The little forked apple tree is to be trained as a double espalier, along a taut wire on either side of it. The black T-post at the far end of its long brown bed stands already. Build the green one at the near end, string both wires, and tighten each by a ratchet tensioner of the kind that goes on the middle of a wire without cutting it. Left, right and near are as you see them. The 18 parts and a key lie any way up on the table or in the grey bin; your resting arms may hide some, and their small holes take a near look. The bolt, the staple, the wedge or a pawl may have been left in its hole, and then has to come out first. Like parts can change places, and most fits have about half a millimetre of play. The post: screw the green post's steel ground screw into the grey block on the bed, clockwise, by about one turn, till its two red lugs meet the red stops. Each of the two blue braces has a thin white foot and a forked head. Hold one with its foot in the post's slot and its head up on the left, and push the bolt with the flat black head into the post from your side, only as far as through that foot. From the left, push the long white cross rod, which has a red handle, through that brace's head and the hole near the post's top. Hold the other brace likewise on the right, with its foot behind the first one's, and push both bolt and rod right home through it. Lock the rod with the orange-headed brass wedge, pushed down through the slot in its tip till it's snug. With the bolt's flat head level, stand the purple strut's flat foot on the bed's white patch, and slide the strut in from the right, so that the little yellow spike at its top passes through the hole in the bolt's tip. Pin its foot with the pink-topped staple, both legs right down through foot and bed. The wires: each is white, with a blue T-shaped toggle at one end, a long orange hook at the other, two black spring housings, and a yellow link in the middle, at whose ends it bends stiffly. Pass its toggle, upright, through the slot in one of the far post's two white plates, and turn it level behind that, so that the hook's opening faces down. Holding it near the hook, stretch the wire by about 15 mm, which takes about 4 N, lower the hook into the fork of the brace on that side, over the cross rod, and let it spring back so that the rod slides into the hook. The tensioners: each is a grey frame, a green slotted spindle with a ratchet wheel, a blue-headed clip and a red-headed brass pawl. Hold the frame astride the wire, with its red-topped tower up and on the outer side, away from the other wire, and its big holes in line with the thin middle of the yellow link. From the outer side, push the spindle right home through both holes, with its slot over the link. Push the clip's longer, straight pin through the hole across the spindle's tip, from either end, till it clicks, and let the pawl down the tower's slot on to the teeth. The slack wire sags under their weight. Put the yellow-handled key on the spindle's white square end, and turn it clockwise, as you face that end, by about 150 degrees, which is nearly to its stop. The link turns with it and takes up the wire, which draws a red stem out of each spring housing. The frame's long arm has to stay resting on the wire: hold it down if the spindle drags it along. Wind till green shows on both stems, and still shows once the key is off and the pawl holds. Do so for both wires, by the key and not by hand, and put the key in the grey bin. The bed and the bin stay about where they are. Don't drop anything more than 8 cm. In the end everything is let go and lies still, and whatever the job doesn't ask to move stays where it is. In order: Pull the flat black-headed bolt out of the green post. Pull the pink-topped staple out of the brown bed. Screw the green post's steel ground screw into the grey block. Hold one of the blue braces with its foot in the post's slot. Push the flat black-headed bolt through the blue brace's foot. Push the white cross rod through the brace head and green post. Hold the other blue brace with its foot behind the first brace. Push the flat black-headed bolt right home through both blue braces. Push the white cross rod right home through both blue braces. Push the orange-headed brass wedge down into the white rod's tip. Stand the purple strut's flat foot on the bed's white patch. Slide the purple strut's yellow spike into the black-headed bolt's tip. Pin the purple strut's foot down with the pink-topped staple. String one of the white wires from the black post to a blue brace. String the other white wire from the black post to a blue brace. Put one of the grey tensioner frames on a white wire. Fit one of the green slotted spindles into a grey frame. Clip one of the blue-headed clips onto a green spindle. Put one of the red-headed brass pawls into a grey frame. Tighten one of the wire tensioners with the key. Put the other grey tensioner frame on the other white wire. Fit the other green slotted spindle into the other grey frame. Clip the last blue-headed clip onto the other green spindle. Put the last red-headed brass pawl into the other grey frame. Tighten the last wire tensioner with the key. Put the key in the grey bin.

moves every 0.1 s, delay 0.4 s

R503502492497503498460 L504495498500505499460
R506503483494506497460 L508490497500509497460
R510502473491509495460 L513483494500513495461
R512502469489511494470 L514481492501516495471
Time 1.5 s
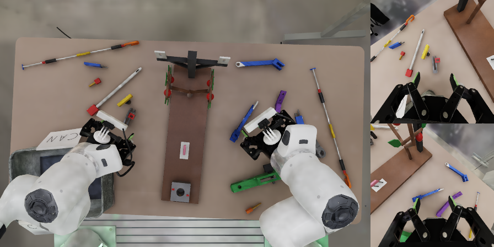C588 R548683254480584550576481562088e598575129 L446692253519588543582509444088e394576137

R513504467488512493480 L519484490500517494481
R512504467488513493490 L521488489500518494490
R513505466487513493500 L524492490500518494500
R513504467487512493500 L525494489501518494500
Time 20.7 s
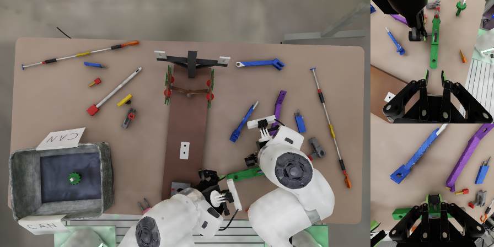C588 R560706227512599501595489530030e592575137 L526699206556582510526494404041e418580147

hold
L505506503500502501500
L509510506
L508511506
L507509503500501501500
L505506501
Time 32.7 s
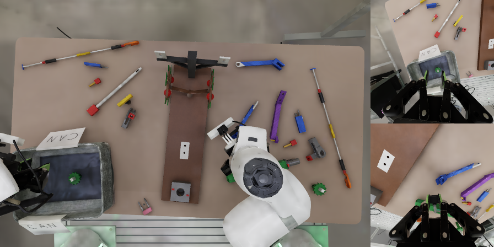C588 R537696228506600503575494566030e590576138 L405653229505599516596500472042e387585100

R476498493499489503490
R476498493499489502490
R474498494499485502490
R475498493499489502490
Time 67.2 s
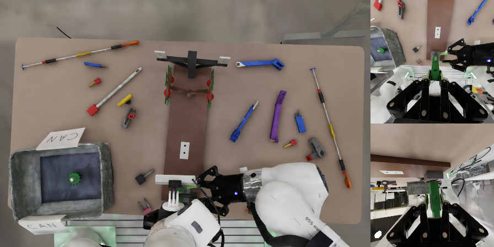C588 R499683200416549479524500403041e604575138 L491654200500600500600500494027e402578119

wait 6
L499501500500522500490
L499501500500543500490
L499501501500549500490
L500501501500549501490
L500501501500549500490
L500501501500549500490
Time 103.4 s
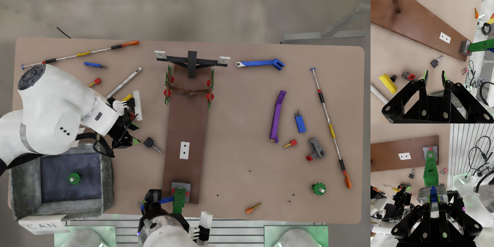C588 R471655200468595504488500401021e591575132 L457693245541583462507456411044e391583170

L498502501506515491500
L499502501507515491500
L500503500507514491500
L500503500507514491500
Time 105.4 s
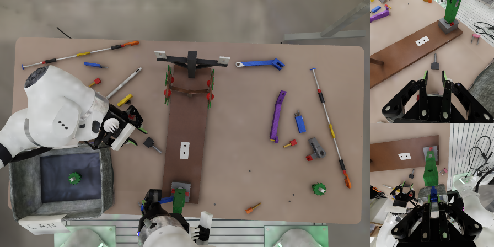C588 R471655200468595504488500401021e591575132 L459700244548577457433500425044e380589179

L511518491
L512518491
L508513495
L505508497
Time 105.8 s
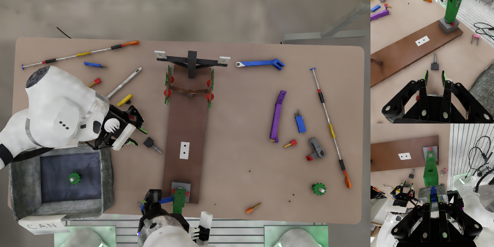C588 R471655200468595504488500401021e591575132 L460702242548577457434499425044e380589180

L502503499500500501460
L500502500500500501460
L500501500500500501460
L499501500500500500468
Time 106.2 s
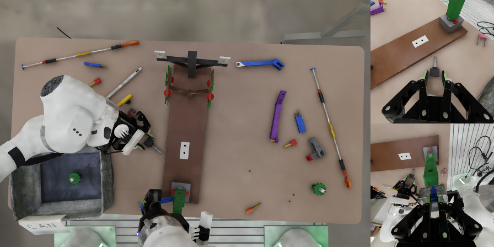C588 R471655200468595504488500401021e591575132 L464707240548576457434500425044e380590181

L499501500500500500470
L499501500500500500470
L499501500500500500470
L500501500
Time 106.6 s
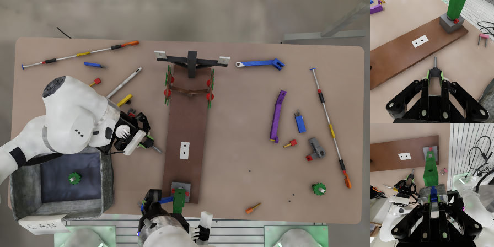C588 R471655200468595504488500401021e591575132 L464708239548577457434499425030e380590182

L500500500
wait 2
L500496500
L500491500
L500483500
L501478499
L501477499
L502479499
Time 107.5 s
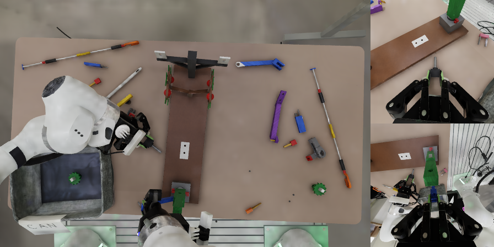C588 R471655200468595504488500401021e591575132 L464707240548577458434499425030e381590181

L501486499
L502493499
L502498499
L502498499
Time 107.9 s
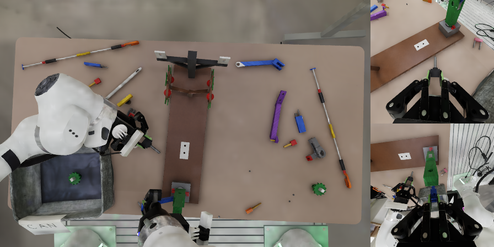C588 R471655200468595504488500401021e591575132 L464699240547577458434499425030e382587177

L502498500
L502498500
L502498500
L501498500
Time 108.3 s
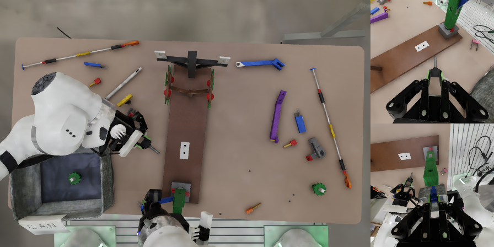C588 R471655200468595504488500401021e591575132 L463698239547577457434499425030e383586176

hold
hold
hold
hold
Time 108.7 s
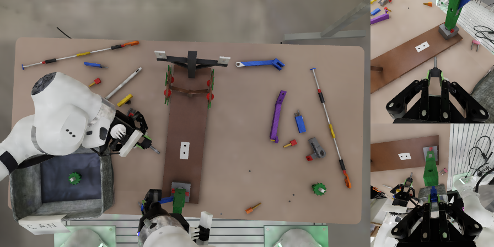C588 R471655200468595504488500401021e591575132 L464698239548577457434499425030e383586176

L499490507497496501490
L498480515494492503490
L497468524491489504490
L497465526489488504490
L497463529488487504490
L496462530488486504490
L495456526489486504490
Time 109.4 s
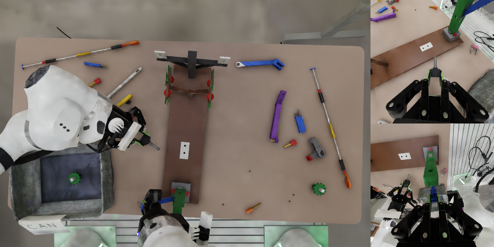C588 R471655200468595504488500401021e591575132 L463690245550575457443491418030e383587177

L495452520489487504490
L494457494489487504490
L493466470490488504490
L494483459493485506490
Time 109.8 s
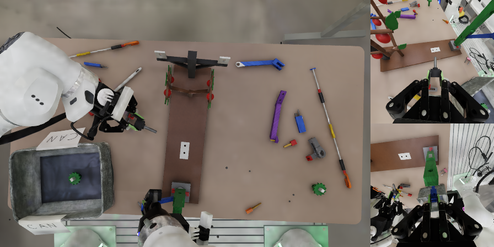C588 R471655200468595504488500401021e591575132 L462670258555571456465472411030e383587177

L496494463496482507490
L499500468498482507490
L498500470498482507490
L498498470499483507490e561508443
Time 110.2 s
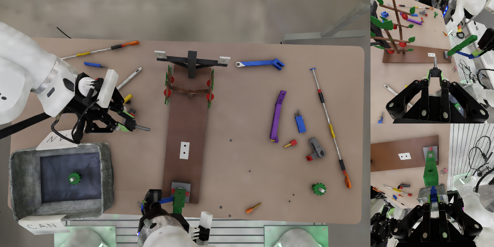C588 R471655200468595504488500401021e591575132 L459658248559570459486458410030e395582163

L497498470499483506490e546513445
L496500468499482507490
L497500467499482508490
L498499464500482509490
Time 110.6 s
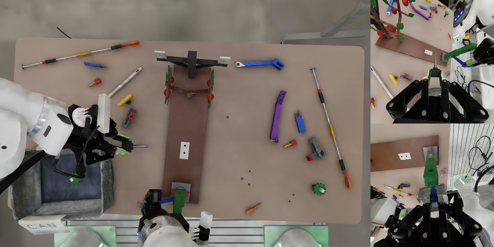C588 R471655200468595504488500401021e591575132 L458657235560575473514456411030e420581137

L497499464500482508490
L496500464501483508490e515536441
L496499465501484508490e508539443
L498500476501490505490
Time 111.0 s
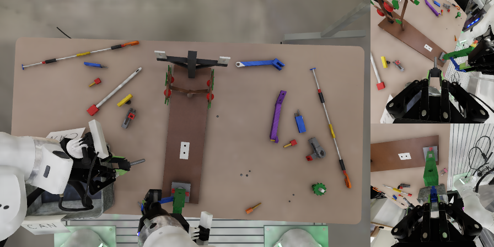C588 R471655200468595504488500401021e591575132 L456656223556582486539459417030e434590116

L496501477502490505490
L493501474501487506490
L495499472502489506490
L498499469503490506490
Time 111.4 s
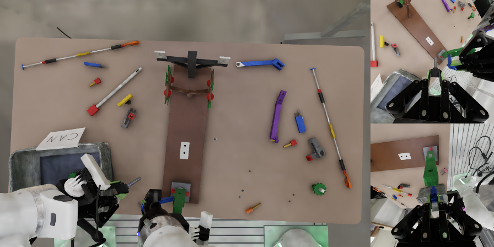C588 R471655200468595504488500401021e591575132 L455655210549587499559466426030e440606093

L495500470503488506490e483543462
L493500470503489506490e479542464
L500502466505490506490
L500504468505489505490
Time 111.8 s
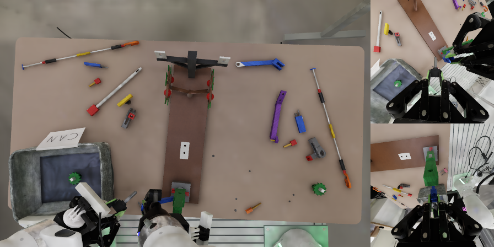C588 R471655200468595504488500401021e591575132 L453654198540591511574474438030e439626077

L499504470506489506490e462551471
L507510472506489505490e435536468
L516516474506490503490
L519519474508491503490
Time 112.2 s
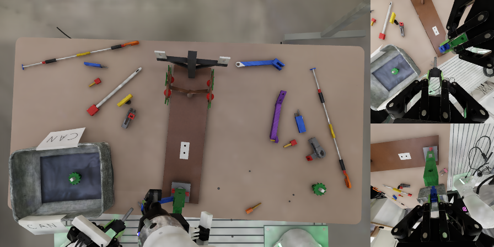C588 R471655200468595504488500401021e591575132 L453654185531592524584485448029e426644064

L520521484509491503490e413503489
L522522496509490503490e451502499
L525525504509489503490
L517515505506493502490
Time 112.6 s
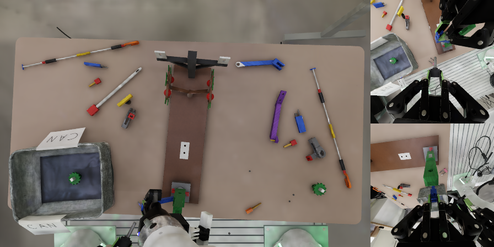C588 R471655200468595504488500401021e591575132 L458659174523591535590493457029e406655057

L518514504507494500490e491498501
L521516503508493499490e482487501
L529525499510493500490
L517517499507495500490
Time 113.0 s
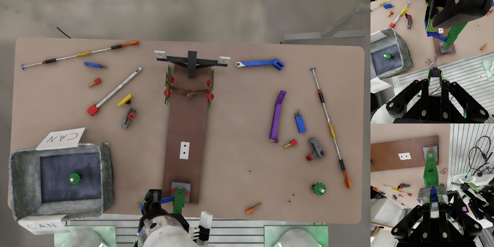C588 R471655200468595504488500401021e591575132 L467667172516587548595501468029e385656056

L516514508507494499490e504491500
L520515509507494498490e505479500
L525520502507495499490
L514512501505496499490
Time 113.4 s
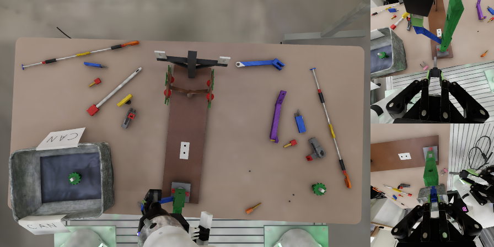C588 R471655200468595504488500401021e591575132 L475674171512580558597502476029e383655056

L509507507505497499490e506486501
L510507509504497499490e506473502
L510509506502498499490
L508506505502498499490
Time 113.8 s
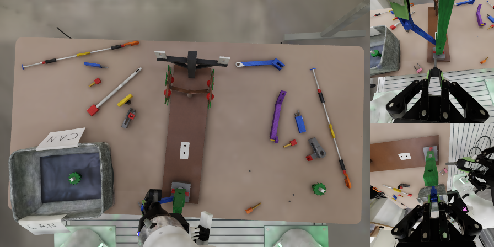C588 R471655200468595504488500401021e591575132 L483680173510574566599501484029e385650056

L506504506503498500490e507491501
L504503504e503485502
L502501504
L500499506
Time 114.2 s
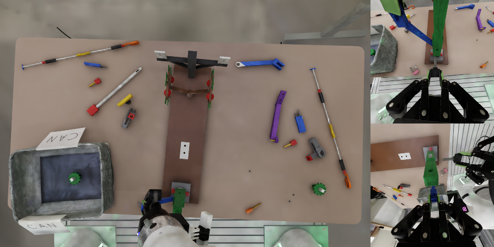C588 R471655200468595504488500401021e591575132 L487683175509572568599500486029e387645057

L500500509
L501501508e505488502
L502501504e502488502
hold
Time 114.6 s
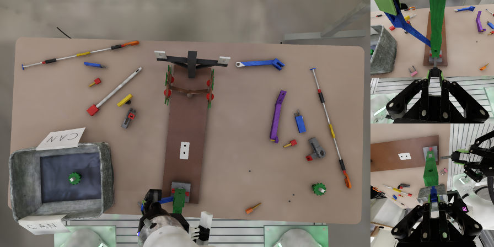C588 R471655200468595504488500401021e591575132 L488683177509572569599500487029e390642057

hold
hold
hold
hold
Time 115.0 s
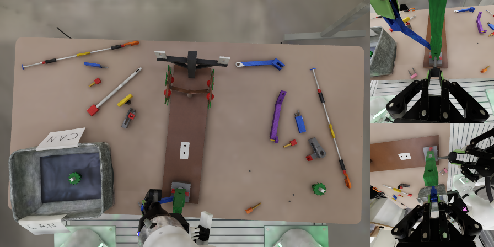C588 R471655200468595504488500401021e591575132 L488684179509572569599500487029e391640057

L500500503
L500500506500501499490
L500500508
L501502507
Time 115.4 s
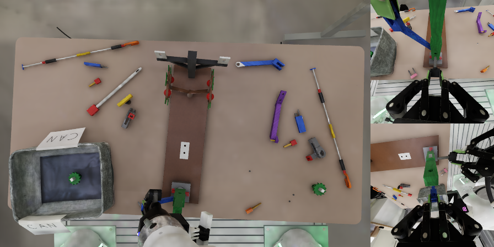C588 R471655200468595504488500401021e591575132 L488684179508571570599500488029e391639057

L502502505
L502501504
L502501504
L502501504
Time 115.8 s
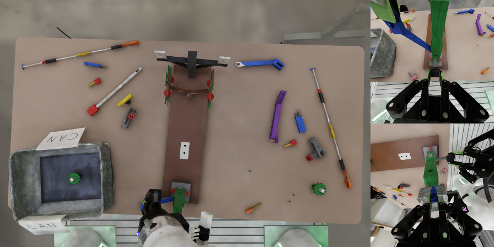C588 R471655200468595504488500401021e591575132 L488683181509571570599500487029e392639058

L502501504
L501501503
hold
hold
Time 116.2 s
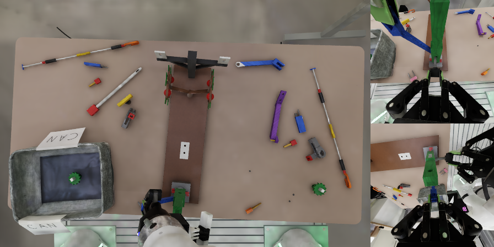C588 R471655200468595504488500401021e591575132 L488683182509571570599500487029e394638058

hold
L501501502
L501501504
L500501505
